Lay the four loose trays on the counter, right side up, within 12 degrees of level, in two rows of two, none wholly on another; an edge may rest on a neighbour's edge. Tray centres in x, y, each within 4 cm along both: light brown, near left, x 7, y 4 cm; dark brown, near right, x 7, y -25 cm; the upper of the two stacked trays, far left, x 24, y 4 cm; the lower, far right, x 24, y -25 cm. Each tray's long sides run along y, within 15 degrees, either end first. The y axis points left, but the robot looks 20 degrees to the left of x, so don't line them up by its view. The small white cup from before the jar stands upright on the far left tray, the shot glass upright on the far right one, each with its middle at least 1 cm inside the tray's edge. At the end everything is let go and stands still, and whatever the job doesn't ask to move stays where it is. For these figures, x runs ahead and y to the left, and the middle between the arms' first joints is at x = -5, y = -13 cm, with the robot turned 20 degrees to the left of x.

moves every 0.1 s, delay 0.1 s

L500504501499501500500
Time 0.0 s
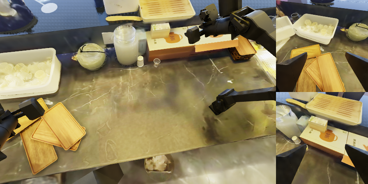C565 R568614384462565566586498551086 L396611286461563567587501550086

L500515503495505501500
L500531506490511501500
L501544507486516502500
L503554506484520501500
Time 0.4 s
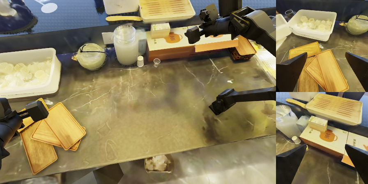C565 R568614384462565566586498551086 L396620287467569565591505541086

L505560504484523500500
L508562500485525499500
L511561496487525499500
L513558493489524498500
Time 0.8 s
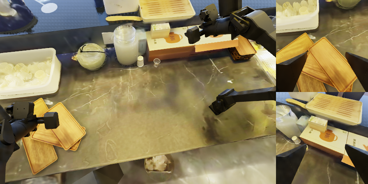C565 R568614384462565566586498551086 L399643288488582556599510507086

L514550491492522497500
L513541491495519496500
L510529492497514497500
L506517495498509498500
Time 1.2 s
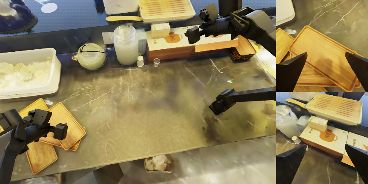C565 R568614384462565566586498551086 L405661285506587549598504480086

L503507498499504499500
hold
hold
hold
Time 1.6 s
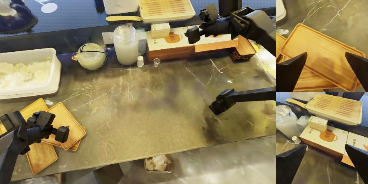C565 R568614384462565566586498551086 L406665283512587547596502472086

hold
L499505500
L499511500
L499515500500499500500
L499516499
L499516499
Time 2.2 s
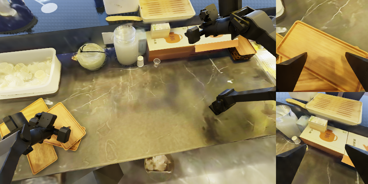C565 R568614384462565566586498551086 L406669283512587547596502472086

L499515499
L499511499
L501506502502497500500
L503503504503495500500
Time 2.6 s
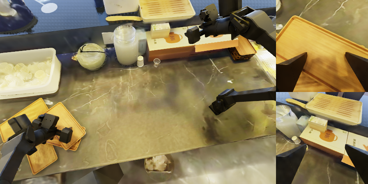C565 R568614384462565566586498551086 L406674283511587549596503473086

L504503504503494499500
L504503504503494499500
L505503505504494499500
L505503505505494499500
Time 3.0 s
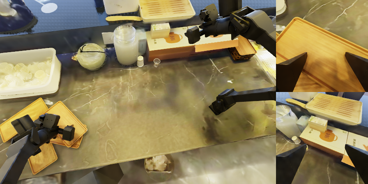C565 R568614384462565566586498551086 L407674286508583555598503481086

L505504505505494499500
L504504506505493500500
L505505506504493500500
L500500500500500500500
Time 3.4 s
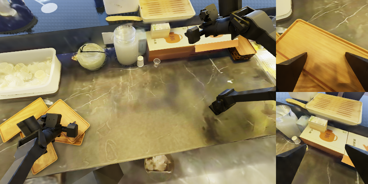C565 R568614384462565566586498551086 L409673289504579561599503489086

L500500500500500500500
L498501498
L501503499
L500502499
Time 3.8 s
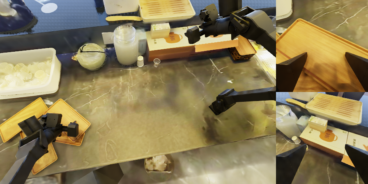C565 R568614384462565566586498551086 L409673289503578562600503491086

hold
L501504501501498501500
L503506504503495502500
L504507505502494501500
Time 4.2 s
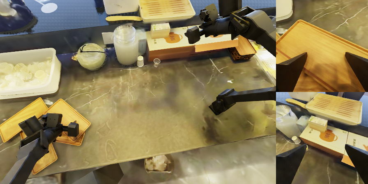C565 R568614384462565566586498551086 L409673290502577564600504492086

L505506505500493500500
L505505505499494500500
L505506504498493500500
L505506505499494500500
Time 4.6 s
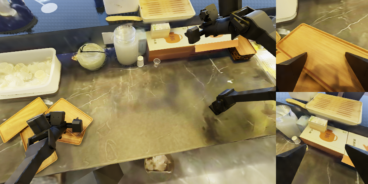C565 R568614384462565566586498551086 L411674294495575566600506501086

L505506505499494500500
L505506504498494500500
L500500500500500500500
L500500500500500500500
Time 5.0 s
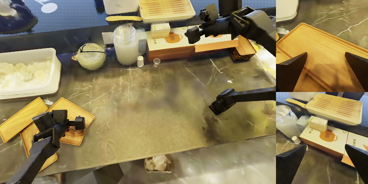C565 R568614384462565566586498551086 L412674296491575565600506507086

L499501498
L501502500
L499502499
L500502499
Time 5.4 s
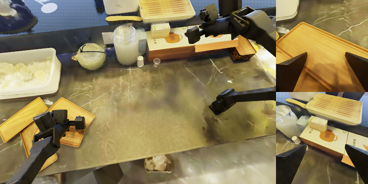C565 R568614384462565566586498551086 L412675295491576565600506507086

hold
hold
L502503501499499500500
L502505502499497500500
L502504503499496500500
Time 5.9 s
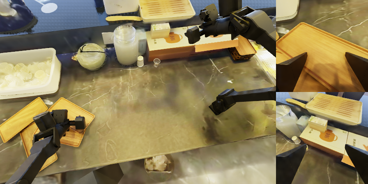C565 R568614384462565566586498551086 L413675296491576565600506507086

L503504503499496500500
L504503503499496500500
L503502503499496499500
L503503503499497499500
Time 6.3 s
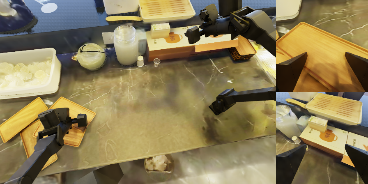C565 R568614384462565566586498551086 L413675298487575564599506513086

L503503504499497499500
L503503503499496499500
L504503504500496499500
L504503503500496499500
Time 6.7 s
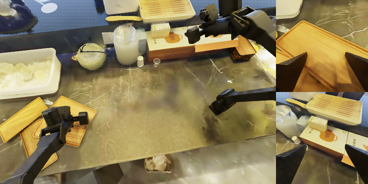C565 R568614384462565566586498551086 L414675299484576563598506518086

L504503503499497498500
L503503503499497498500
L503503504500497498500
L504504503500496498500
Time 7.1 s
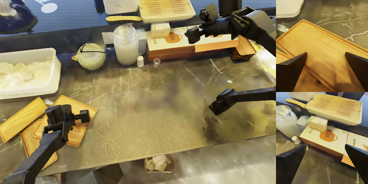C565 R568614384462565566586498551086 L415676301482576563597505522086

L504505503499496498500
L504505503499496498500
L504504503500497498500
L504505502500497498500
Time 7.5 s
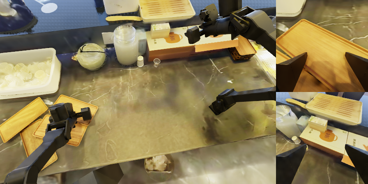C565 R568614384462565566586498551086 L416676303479575562596504527086

L504505503499497498500
L503504504499497498500
L503503504500497498500
L504503504500497498500
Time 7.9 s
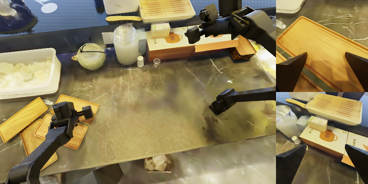C565 R568614384462565566586498551086 L417677304479576561595501532086

L504503504500497498500
L504503503500497499500
L503503503500497499500
L504503503499497499500
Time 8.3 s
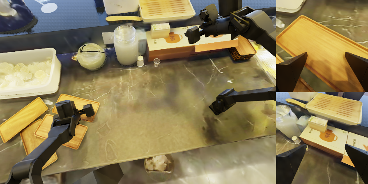C565 R568614384462565566586498551086 L418678306477576561593499537086

L504503504499497499500
L504502504500497499500
L503503503
L504502503499498499500
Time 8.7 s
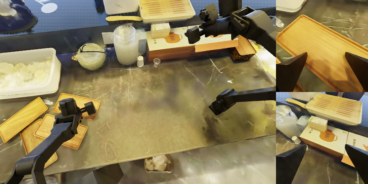C565 R568614384462565566586498551086 L419678308475576560591498541086

L504502504499497499500
L504502504499496499500
L504502504500497499500
L504503504499497499500
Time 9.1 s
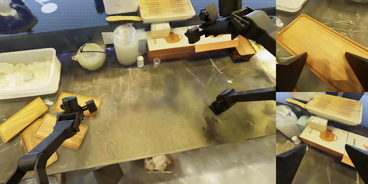C565 R568614384462565566586498551086 L420678309472576559589498545086

L503502504499497500500
L503503503499497500500
L504502504500497499500
L505503504499497499500
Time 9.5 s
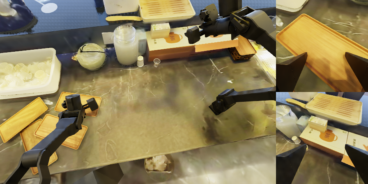C565 R568614384462565566586498551086 L421678311470576557587498549086

L504502503
L503502502
L502502502499498499500
L503503503
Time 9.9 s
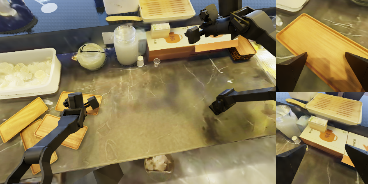C565 R568614384462565566586498551086 L422678313468576556586498551086

L504502503500498499500
L503501502499498499500
L503502502
L503502502499498499500
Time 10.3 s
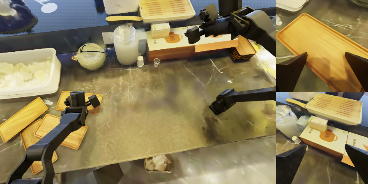C565 R568614384462565566586498551086 L422678314467577555584498554086

L503503502
L504502503498498499500
L502502502
L503502503499498499500
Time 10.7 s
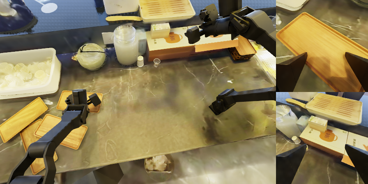C565 R568614384462565566586498551086 L423678315465578553583498556086

L503503502498498498500
L503502502498498498500
L502502501
L501503499
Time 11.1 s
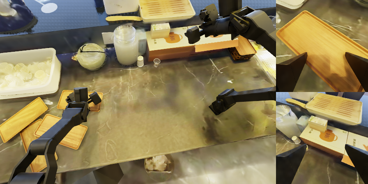C565 R568614384462565566586498551086 L424678316465579551581498559086

L501502499
L502502500
L501503499
L501502499
L502503499
L501503499
L501503499
L501503499
L501502500
L501502499
L501502499
L502503501498499499500
L504503502497498498500
L505502504497497498500
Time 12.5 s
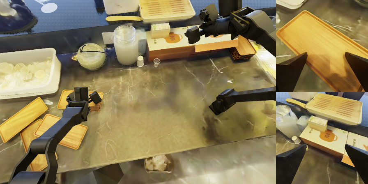C565 R568614384462565566586498551086 L424678317465580549580498559086

L505502504497497497500
L505502504497498498500
L504502503498498498500
L505502503498497497500
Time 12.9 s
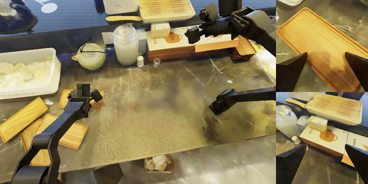C565 R568614384462565566586498551086 L425678318465582545578499563086

L504502504497497497500
L505502504497497498500
L505503503497497498500
L505503504498498498500
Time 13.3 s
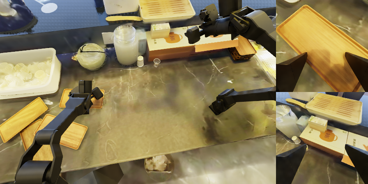C565 R568614384462565566586498551086 L427678320465584541575499567086

L504502504497497497500
L505502503497497497500
L505502503498497497500
L505502503498498498500
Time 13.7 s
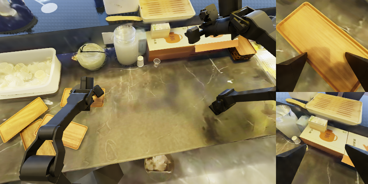C565 R568614384462565566586498551086 L428678321465586537571499570086

L505502504498498498500
L505502504498497498500
L505502504498497498500
L505503504498497498500
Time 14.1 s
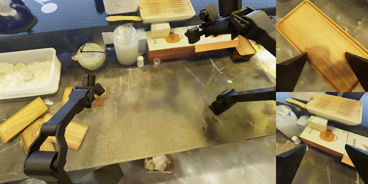C565 R568614384462565566586498551086 L429678323466588534569499573086

L504502505499497498500
L504502504499497498500
L505502504498497498500
L505502504498497498500
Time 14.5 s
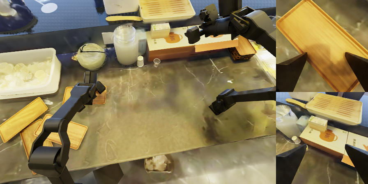C565 R568614384462565566586498551086 L431678325466589531566499576086

L505502504499497498500
L505502504499497498500
L505502504499498498500
L505502504499498498500
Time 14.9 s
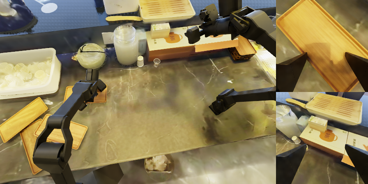C565 R568614384462565566586498551086 L432678326466590528562499578086

L505502504499498498500
L505502504499497498500
L506502504499497499500
L505502504499497499500
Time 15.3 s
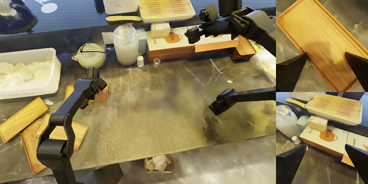C565 R568614384462565566586498551086 L433678328466591526559499580086

L505502504499497499500
L504502504499497498500
L505502504
L505502504500498499500
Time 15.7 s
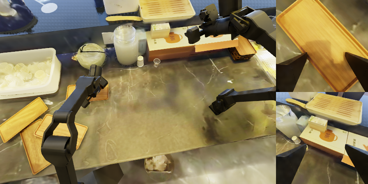C565 R568614384462565566586498551086 L434678329466591524556500583086

L506501505
L506502504
L505501505
L504496503
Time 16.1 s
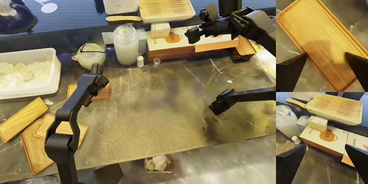C565 R568614384462565566586498551086 L436678331466591523554499584086

L502490501
L501487500
L501483501
L501482501
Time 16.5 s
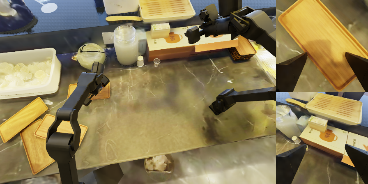C565 R568614384462565566586498551086 L437677331466592521555501584086

L501488501
L501494502
L501498501
L501499501
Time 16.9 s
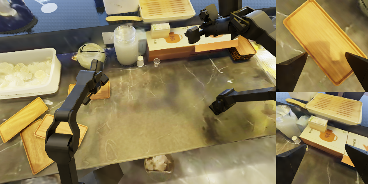C565 R568614384462565566586498551086 L437673331466592521555500584086

hold
L501498501
L500498502
hold
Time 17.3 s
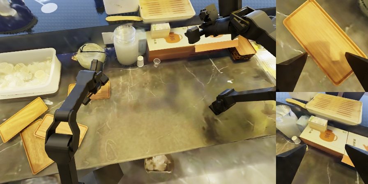C565 R568614384462565566586498551086 L437673331466592522555500584086

hold
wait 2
L499500500499501500500
L496500498498502500500
L494499496498503499500
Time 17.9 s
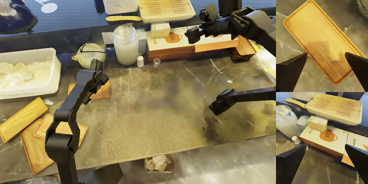C565 R568614384462565566586498551086 L437672331467592522555500583086

L490500494497505499500
L488500491496507499500
L486500490495509499500
L484499488495511499500
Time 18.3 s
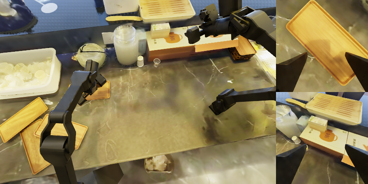C565 R568614384462565566586498551086 L433672329470593520562503579086

L483499486495513498500
L481499483495513498500
L480499482495514497500
L480499480495516497500
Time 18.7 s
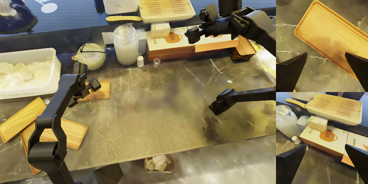C565 R568614384462565566586498551086 L427672324476595519573505568086

L479499478495517497500
L480499477496518497500
L482499475497519497500
L483500474498519497500
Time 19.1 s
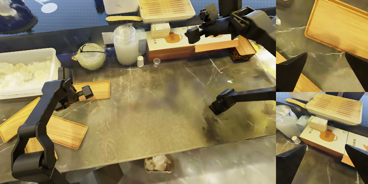C565 R568614384462565566586498551086 L418671314486598517588504547086

L484500473499519497500
L485500473500520497500
L487499473501520498500
L489500473502520498500
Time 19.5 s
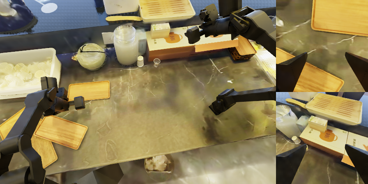C565 R568614384462565566586498551086 L413671305495598519597500525086

L490500473503519498500
L492500474504519498500
L494500475504518499500
L495501476505518500500
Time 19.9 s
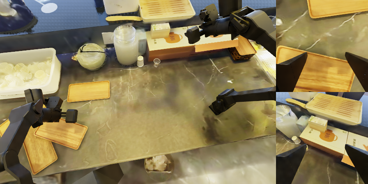C565 R568614384462565566586498551086 L409670293506597524600495496086

L497501478505517500500
L498501479505515500500
L498501481506514501500
L499501482506513501500
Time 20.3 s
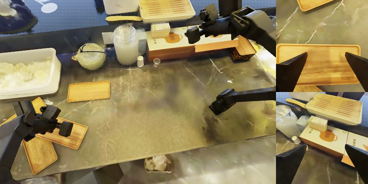C565 R568614384462565566586498551086 L408670284513595529596495473086

L500501484505512501500
L501501487504510501500
L501501489504508501500
L500500491504506501500
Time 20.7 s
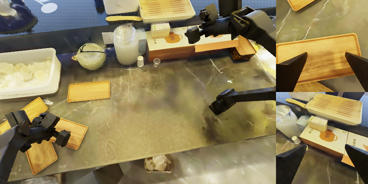C565 R568614384462565566586498551086 L408670278517593534591499458086

L500500494503505501500
L500500497501503501500
hold
hold
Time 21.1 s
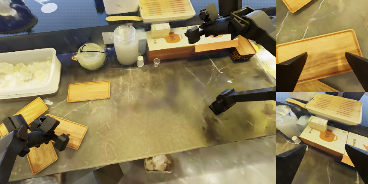C565 R568614384462565566586498551086 L408670277518591536588501453086

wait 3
L500506499
L500512498
L499515498
L499515498
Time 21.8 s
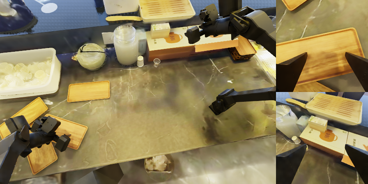C565 R568614384462565566586498551086 L408672276518592536588501453086

L500515498500501500500
L502509500
L504504501500499499500
L506502501500497499500
